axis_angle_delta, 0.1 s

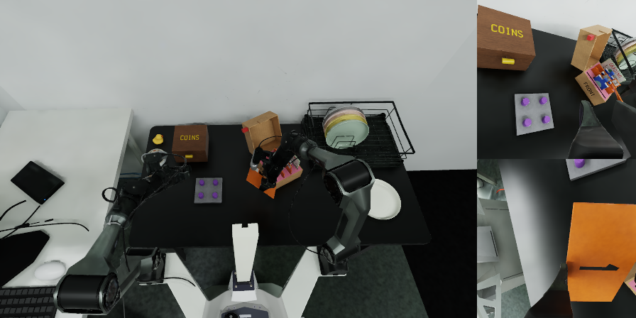R 272 -95 171, -16 37 -92, 93 -26 -27, 66. L 269 178 293, 63 -51 -59, -23 -84 48, 25. Camera -167 10 1078, 51 -2 -86, -5 -100 -1

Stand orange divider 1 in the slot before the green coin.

right position: 0.8 4.3 2.5; rotation: 0.61 0.43 -0.67 9.1; gripper: 5.9
left position: 0.2 0.1 -0.4; rotation: 0.21 0.79 0.57 0.8; gripper: 2.4
